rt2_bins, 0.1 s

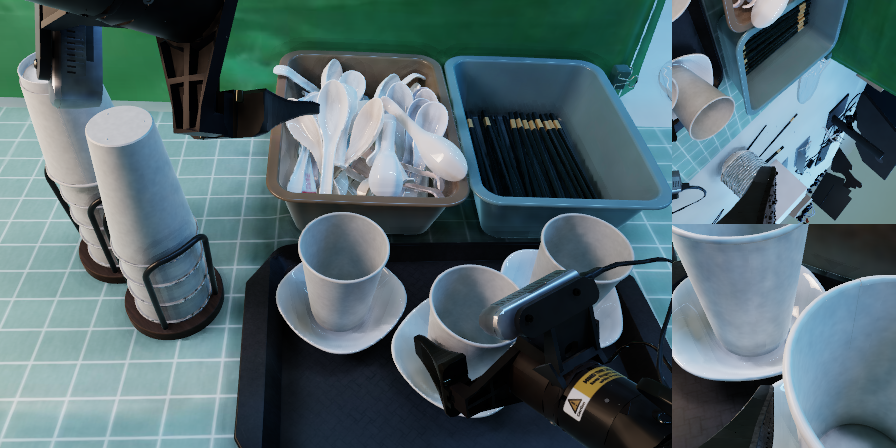R 295 -97 82, 77 44 -46, 50 -87 0, 99. L 328 63 358, 58 -60 -56, 70 0 72, 95. Camera 13 39 526, 67 -1 -74, 0 -100 2

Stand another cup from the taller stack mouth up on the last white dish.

0 123 125 140 129 126 127 1 128 128 128 128 128 128 11
